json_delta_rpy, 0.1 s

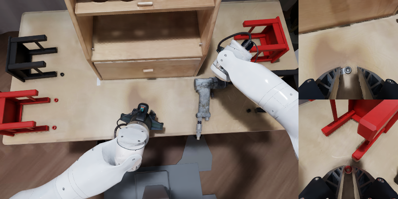R 549 -371 26, 42 -45 -79, -74 -67 -1, 13. L 368 8 22, 59 -21 -78, -32 -95 1, 32. Camera 191 2 771, 29 -1 -96, -8 -100 -1

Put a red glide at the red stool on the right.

{"right": {"position": {"x": 2.3, "y": -0.5, "z": -3.3}, "grip": 0.07}, "left": {"position": {"x": 0.8, "y": 0.1, "z": -3.1}, "rotation": {"roll": 0.4, "pitch": 0.2, "yaw": 0.0}, "grip": 0.37}}
